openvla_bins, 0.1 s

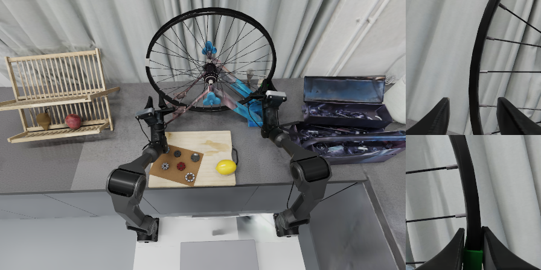R 275 -228 901, 1 -96 27, 98 7 19, 14. L -202 -160 902, -11 -95 29, 95 -19 -26, 42. Camera 904, -2 -51 -86

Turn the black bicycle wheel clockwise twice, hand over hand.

127 128 128 129 127 128 0 128 128 128 128 128 128 108
